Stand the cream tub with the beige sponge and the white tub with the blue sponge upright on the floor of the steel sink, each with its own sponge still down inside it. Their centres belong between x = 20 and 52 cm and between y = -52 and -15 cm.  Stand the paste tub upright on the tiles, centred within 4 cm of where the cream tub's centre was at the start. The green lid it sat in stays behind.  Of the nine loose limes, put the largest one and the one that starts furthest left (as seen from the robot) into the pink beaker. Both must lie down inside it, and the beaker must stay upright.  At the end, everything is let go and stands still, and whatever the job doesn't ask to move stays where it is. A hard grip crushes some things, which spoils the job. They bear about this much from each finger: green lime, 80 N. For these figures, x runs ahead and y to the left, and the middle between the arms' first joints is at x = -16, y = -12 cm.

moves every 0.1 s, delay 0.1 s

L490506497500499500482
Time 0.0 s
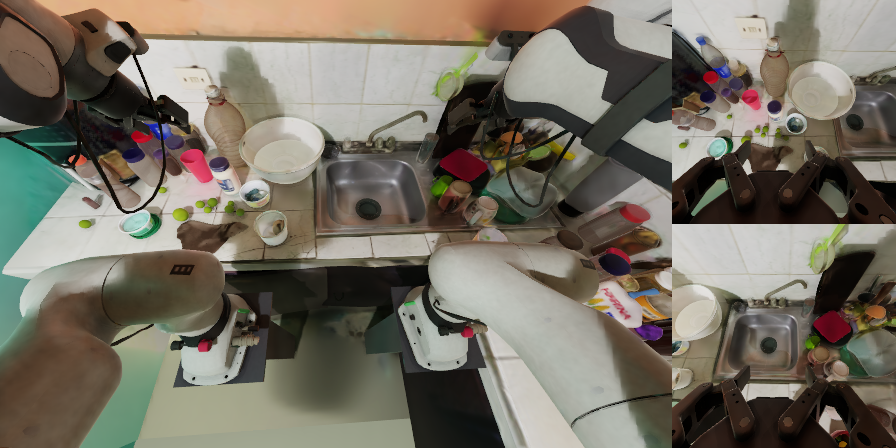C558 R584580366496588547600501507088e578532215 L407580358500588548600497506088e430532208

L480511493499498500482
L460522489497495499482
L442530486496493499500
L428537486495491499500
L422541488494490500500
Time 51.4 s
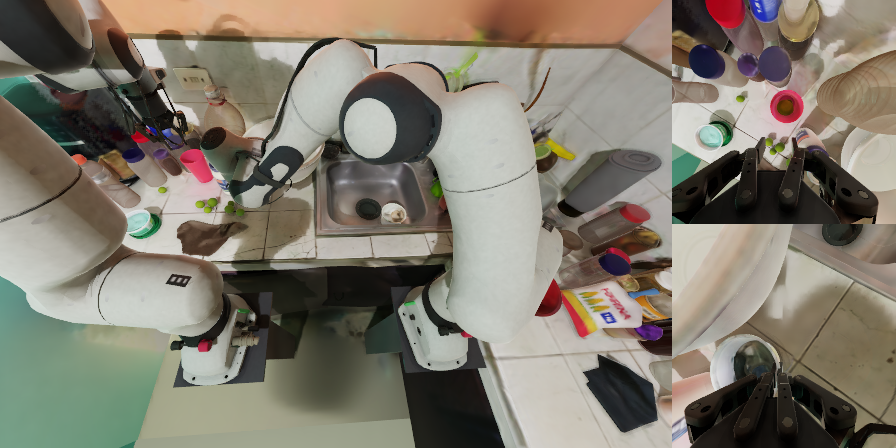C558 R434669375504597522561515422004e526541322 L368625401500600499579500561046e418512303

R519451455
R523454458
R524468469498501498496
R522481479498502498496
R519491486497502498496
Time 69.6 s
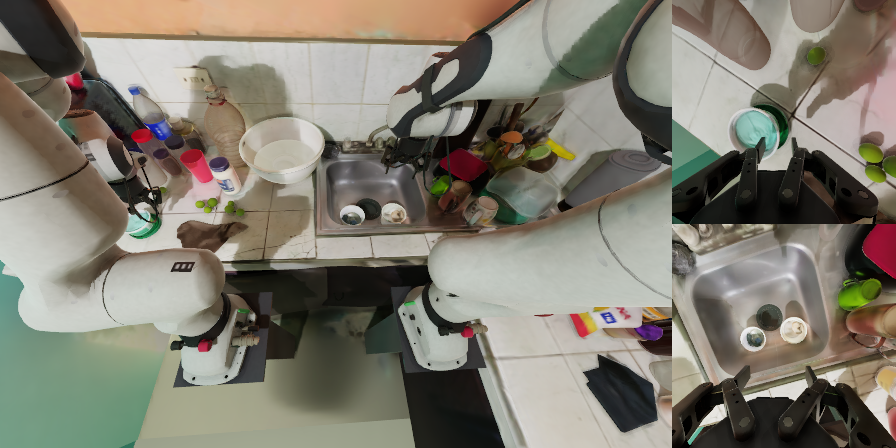C558 R562636382500600499597500477088e572504282 L338664355487598488578518560046e408516308

L493509508
L493509506
L494509504499500502460
L495507502499500501460
L498504501499500501460
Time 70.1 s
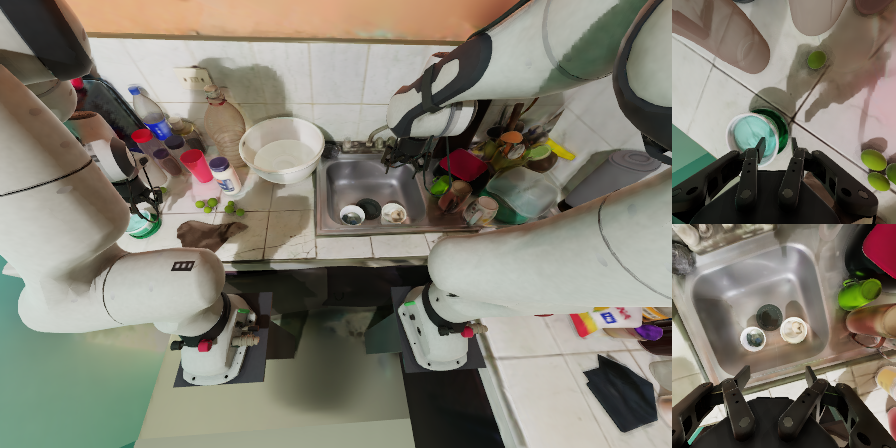C558 R562636382500600499597500477088e572504282 L336666356485598488578519560038e408517310

L500501501500500500470
L501498500500500500486
L502497500500500500495
L502483499
L502469499
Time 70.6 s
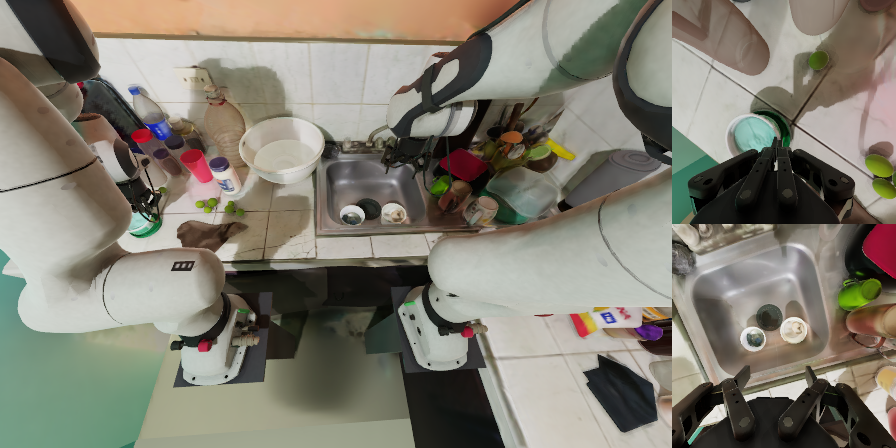C558 R562636382500600499597500477088e572504282 L335667357485598488578520560003e408518311

L502458499
L503450497
L504458495
L505469493
L506481492
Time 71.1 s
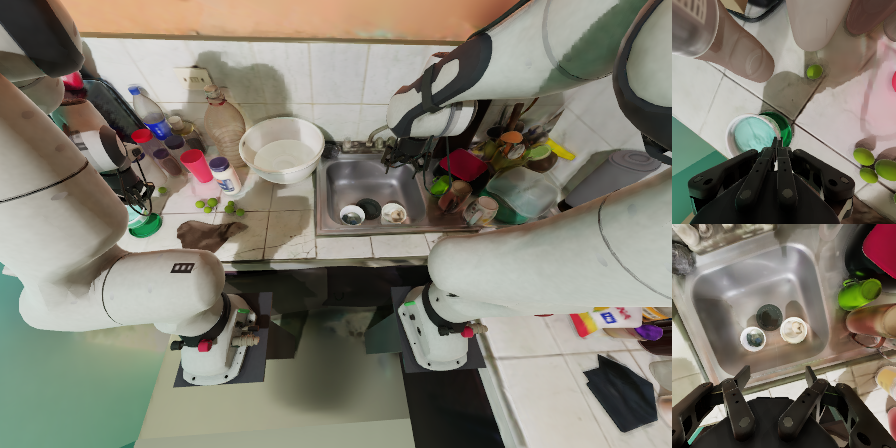C558 R562636382500600499597500477088e572504282 L334658359485598489578518560003e409515306

L506489491
L506492490
L506492490
L505492492
L505492495
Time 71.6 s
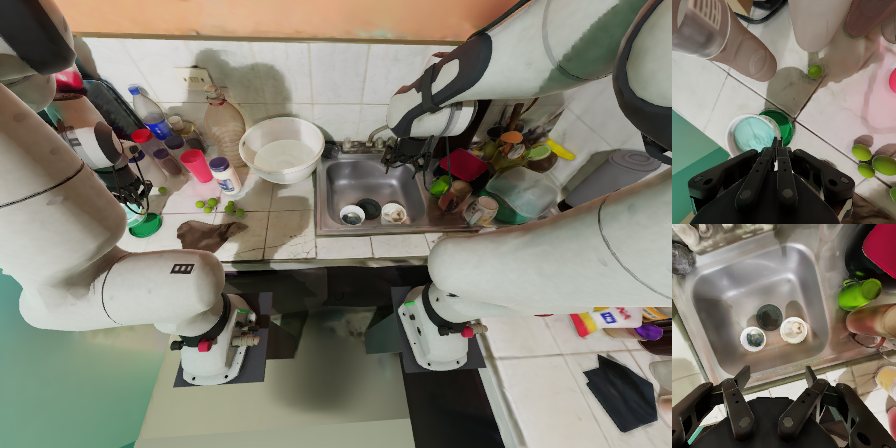C558 R562636382500600499597500477088e572504282 L335656357485598487578520560003e409514304

L504494497
L502496498
hold
hold
L498502501
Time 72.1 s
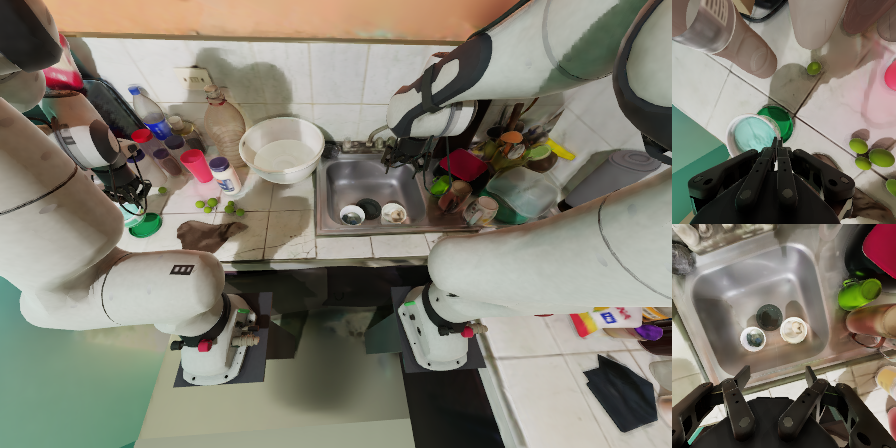C558 R562636382500600499597500477088e572504282 L336654356485598488578519560003e410512301

L498502502
L498502502
L498502502
L498502502
L498502502
L498502502
L498502502
L498502502
L498502502
L498502502
L498502501
L497501501
L498501501
L498500501
hold
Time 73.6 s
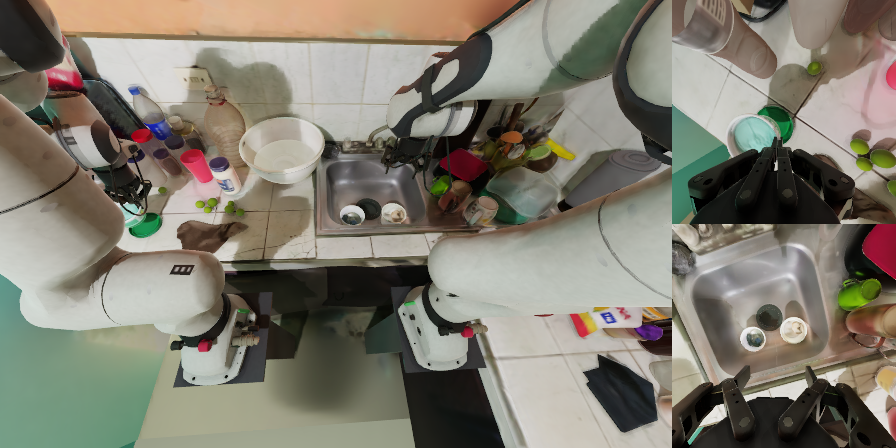C558 R562636382500600499597500477088e572504282 L336654356485598487578520560003e410512301

hold
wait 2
L513497500
L525493499
L549487498501502500497
L571482496501504499497
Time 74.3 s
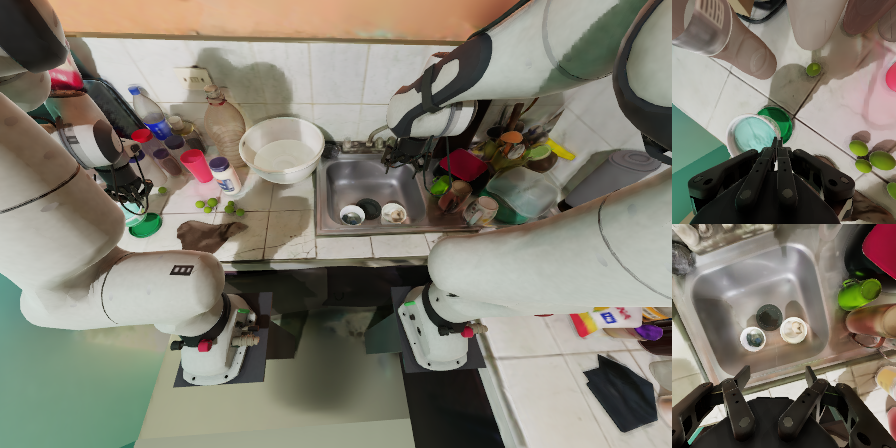C558 R562636382500600499597500477088e572504282 L337654357483598487577521560003e411512301

L591476492502505497497
L601472488503506496497
L604472485503507496497
L604473482503508496497
L602477481503508496497
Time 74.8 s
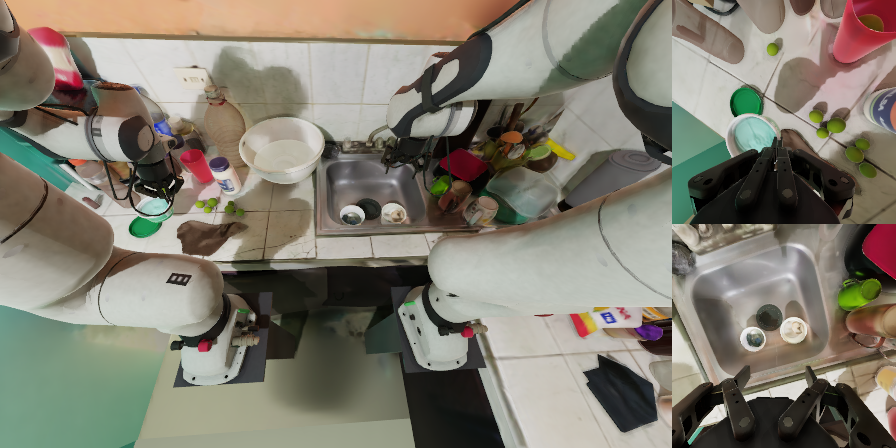C558 R562636382500600499597500477088e572504282 L366649359482597487581523555003e416507287

L599479480502508497497
L597482479502508498497
L595484479501508499497
L594488479501508499497
L594491479501507498497
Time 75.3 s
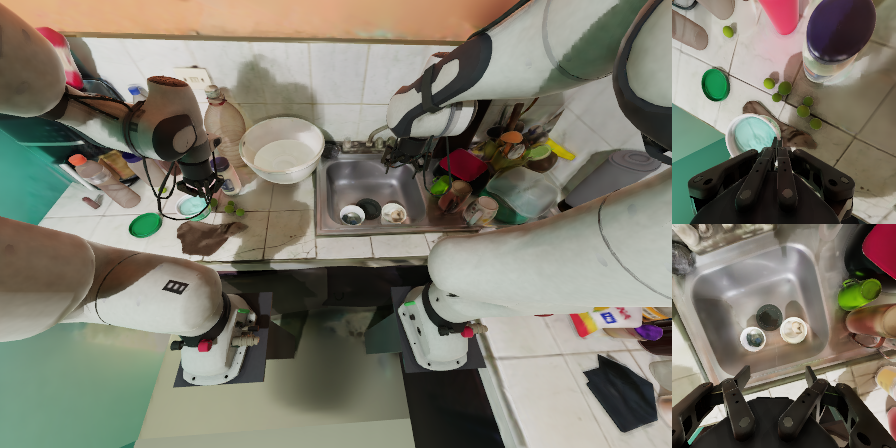C558 R562636382500600499597500477088e572504282 L405643356480598490586522545003e419504271

L595497479501507497497
L594501478500507496497
L590512478499507497497
L587521479499507497497
L576535482499506497497
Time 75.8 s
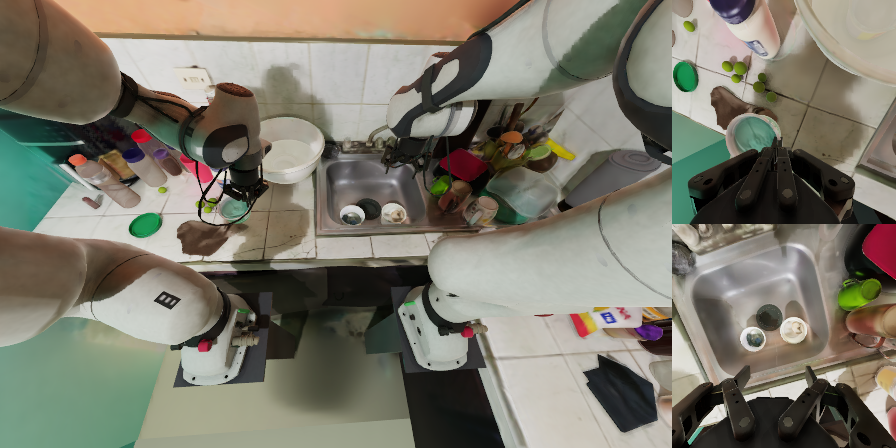C558 R562636382500600499597500477088e572504282 L437644352480598494590521537003e423504269

L568546485498505497497
L548551488497503498497
L533549491497502498497
L520540496497500499497
L511531499
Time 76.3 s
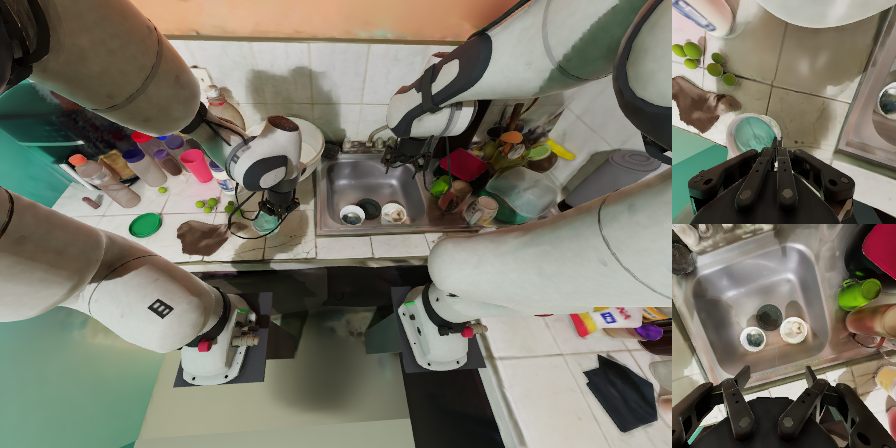C558 R562636382500600499597500477088e572504282 L458660348481598495593520530003e432505282

L506521500
L504515501
L502510500
L501507500
L500504500
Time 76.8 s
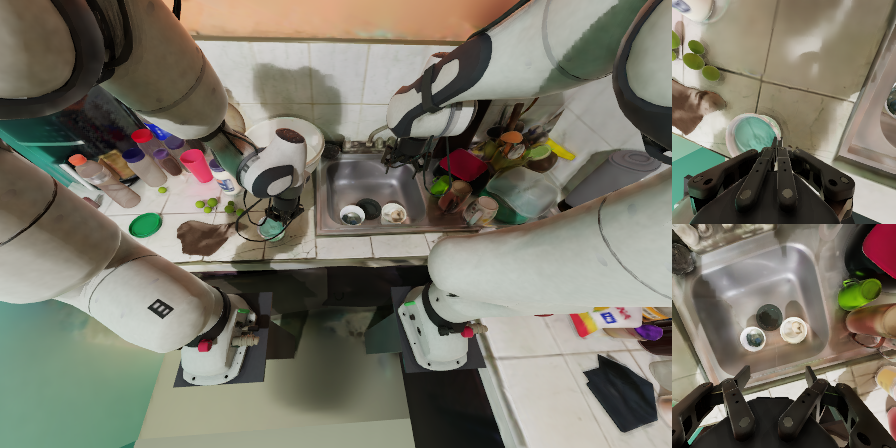C558 R562636382500600499597500477088e572504282 L459666348481598493593520531003e436508291

L500503500
hold
hold
L499501499501501500527
L499502499501501500527
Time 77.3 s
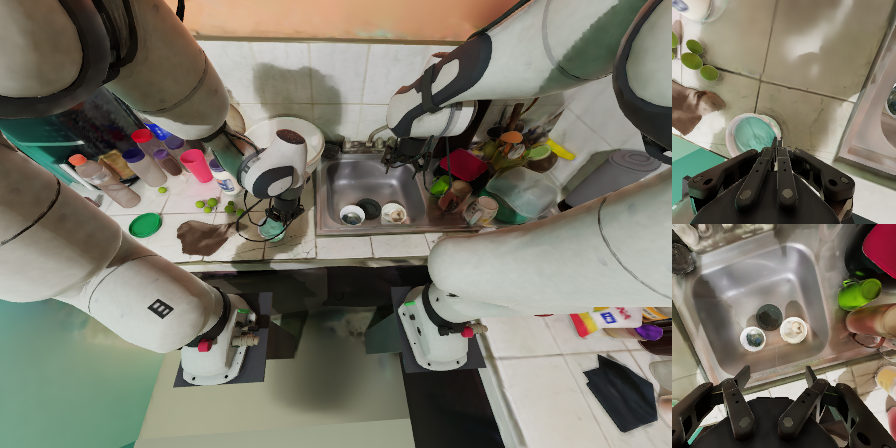C558 R562636382500600499597500477088e572504282 L460666348481598493593520531003e437508291

L499502499500501500527
L499502498500500499515
L499502497
L499502497
L498501497
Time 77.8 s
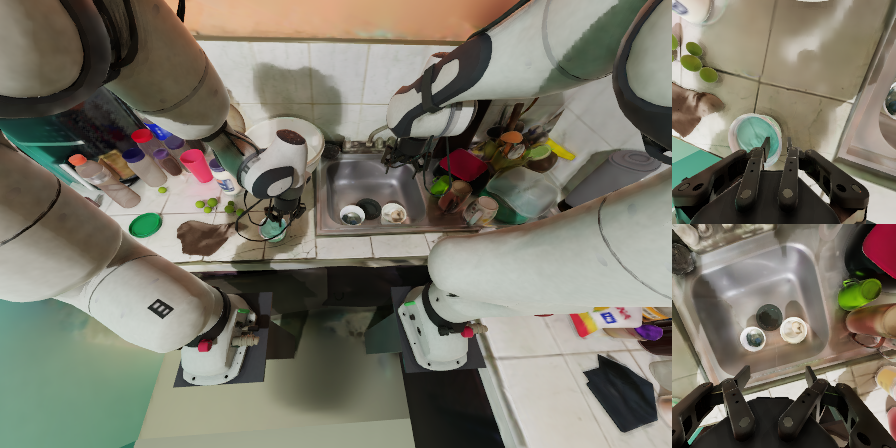C558 R562636382500600499597500477088e572504282 L460666349482598494593519531030e437508292

L498501497
L499500498
hold
hold
hold
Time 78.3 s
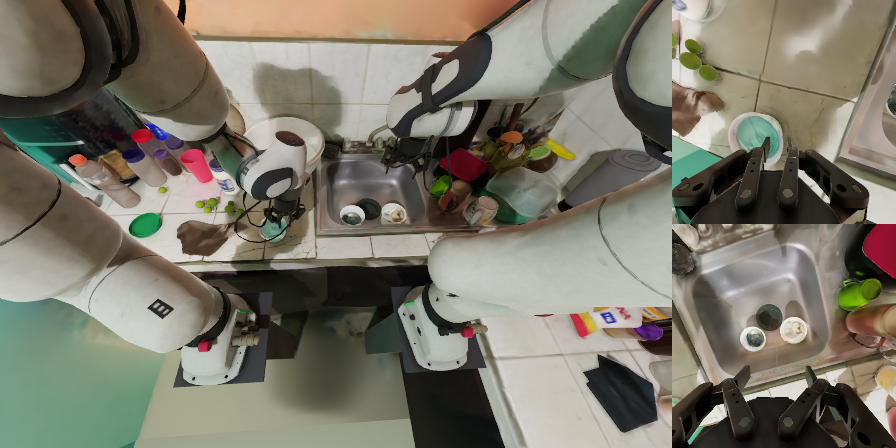C558 R562636382500600499597500477088e572504282 L459667348482598494593519531030e437508291

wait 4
L502487501500501498500
L504476501501501497500
L505455505503500493500
L504436508504500489500
L502424507504500488540
L499419505505500487540
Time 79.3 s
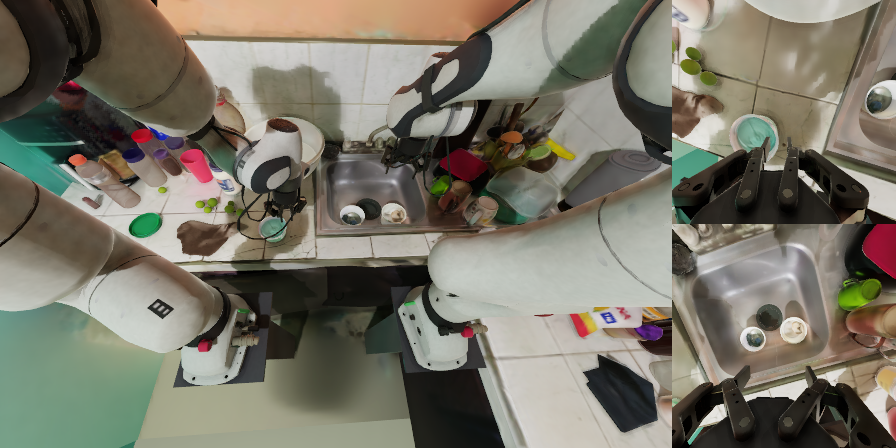C558 R562636382500600499597500477088e572504282 L462658352489599496594511531030e433506284

L498431500504500490540
L498446495502500494540
L499468492501500497532
L501484492499500499519
L501494493498500499506
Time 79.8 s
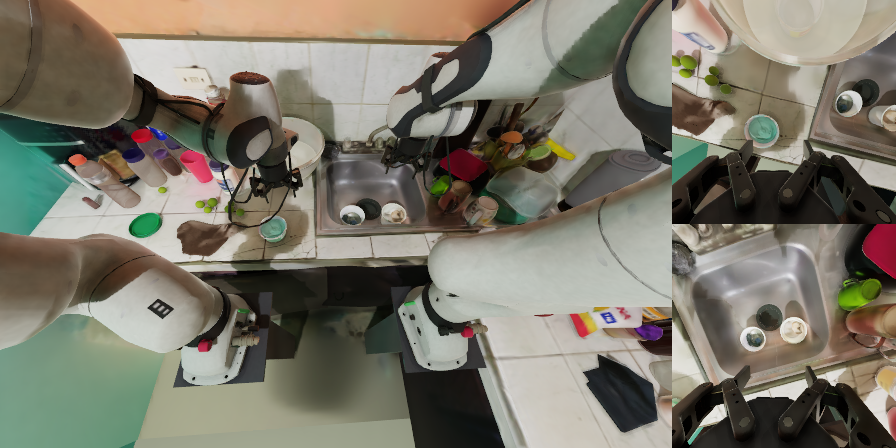C558 R562636382500600499597500477088e572504282 L462637354500600502595500531084e422504264

L501498493
L501498494
L501497495
L501497496
L501496498
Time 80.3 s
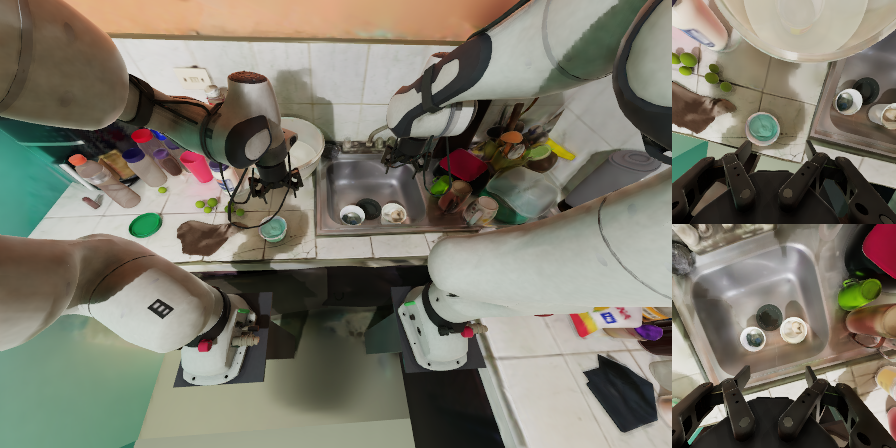C558 R562636382500600499597500477088e572504282 L462637353500600500595500531088e422504263

L502496499
L502496500
L502496501
L501497501
L500498501
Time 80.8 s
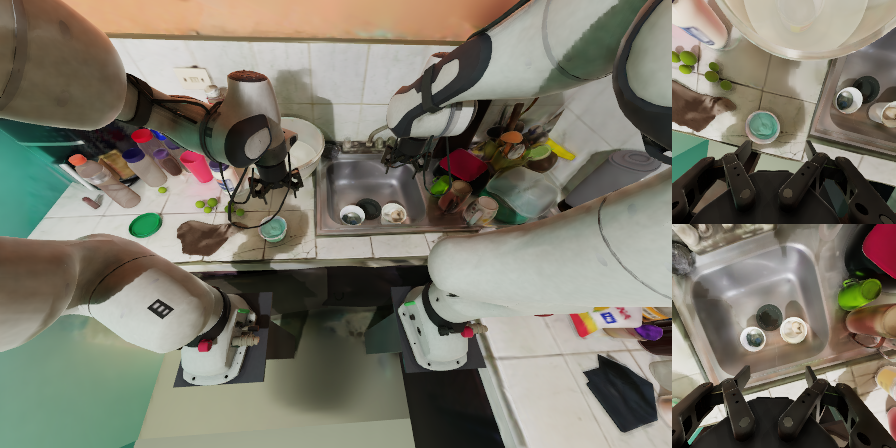C558 R562636382500600499597500477088e572504282 L462636352500600499595500531088e421504262

hold
hold
hold
hold
hold
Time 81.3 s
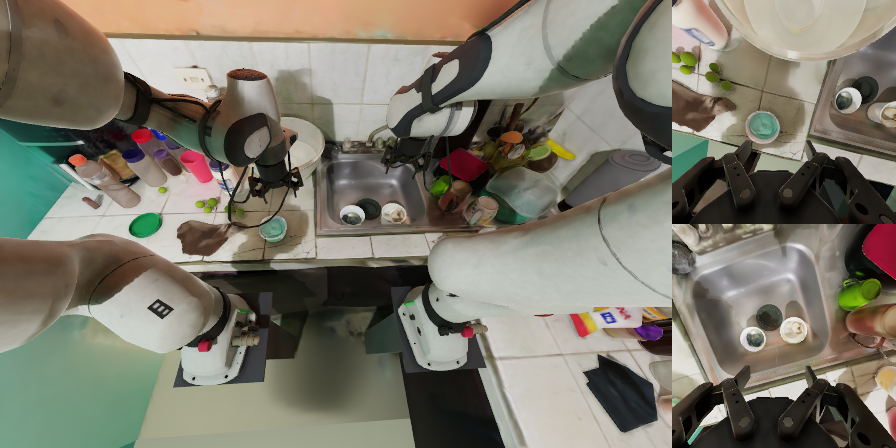C558 R562636382500600499597500477088e572504282 L462636353500600500595500531088e421504262

hold
hold
hold
hold
hold
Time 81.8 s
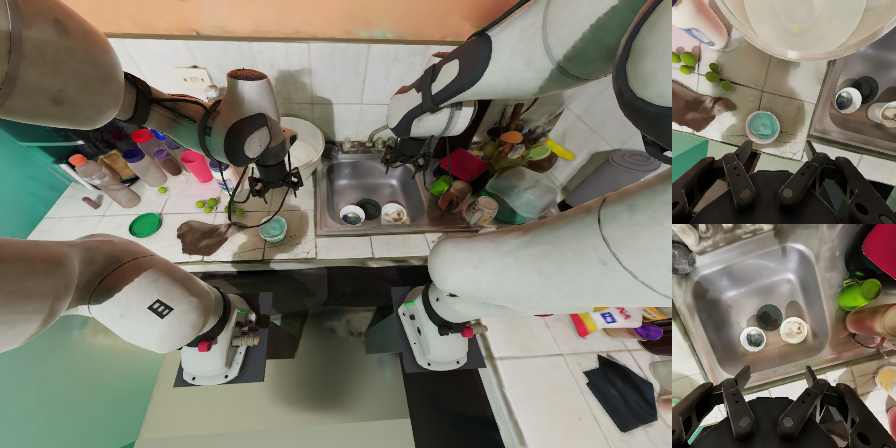C558 R562636382500600499597500477088e572504282 L462636353500600500595500531088e421504262

hold
hold
hold
hold
hold
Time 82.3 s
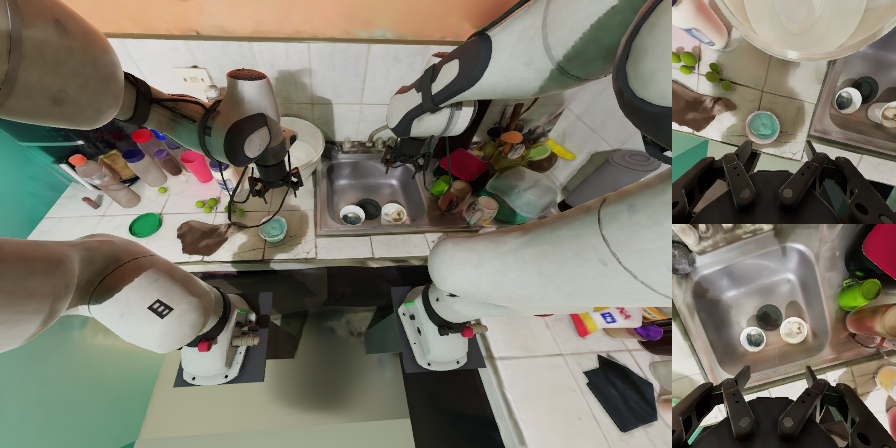C558 R562636382500600499597500477088e572504282 L462636353500600500595500531088e421504262

done
